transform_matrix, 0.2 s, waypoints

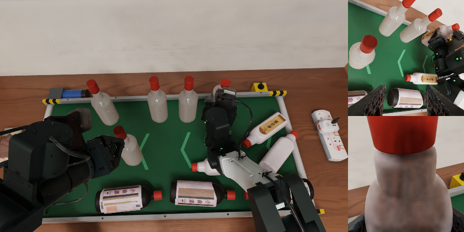R 503 -185 183, 95 -22 -22, -23 -97 -5, 58. L 261 104 378, 65 -37 -67, 5 -86 51, 43. Camera 78 -37 843, 48 1 -88, -1 -100 -2
right matrix: 0.206 -0.233 0.950 0.503 -0.100 -0.971 -0.217 -0.185 0.973 -0.050 -0.223 0.183; gripper: 0.058
left matrix: 0.762 0.049 0.646 0.261 0.364 -0.857 -0.365 0.104 0.535 0.513 -0.671 0.378; gripper: 0.043

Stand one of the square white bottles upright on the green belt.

right matrix: 0.198 -0.233 0.952 0.507 -0.044 -0.973 -0.229 -0.192 0.979 0.003 -0.203 0.155; gripper: 0.017
left matrix: 0.760 0.057 0.647 0.261 0.372 -0.855 -0.362 0.104 0.533 0.516 -0.671 0.379; gripper: 0.044
